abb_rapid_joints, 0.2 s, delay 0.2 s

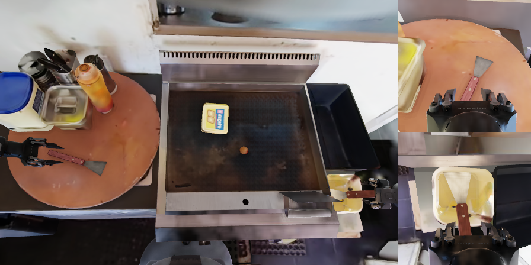R joints -157 21 122 102 -6 6 -79, 277 -641 99, 21 -11 -97, 98 -6 21, 52. L joints 154 6 -107 -70 -42 -9 86, 425 452 94, 10 -64 -76, -99 -14 -1, 52. Camera 149 0 965, 39 -5 -92, -2 -100 5
T_ROB_R: MoveAbsJ [-156.7,20.7,121.7,102.0,-6.3,6.1,-78.6], vmax, fine, tool0;
T_ROB_R: g_MoveTo 52.3;
T_ROB_L: MoveAbsJ [153.8,5.6,-106.9,-69.6,-42.2,-8.7,85.9], vmax, fine, tool0;
T_ROB_L: g_MoveTo 51.9;

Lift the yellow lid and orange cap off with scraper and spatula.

T_ROB_R: MoveAbsJ [-155.3,20.4,120.4,102.7,-7.8,6.2,-78.9], vmax, fine, tool0;
T_ROB_R: g_MoveTo 50.8;
T_ROB_L: MoveAbsJ [153.9,6.5,-106.8,-68.5,-41.9,-9.2,86.5], vmax, fine, tool0;
T_ROB_L: g_MoveTo 51.0;
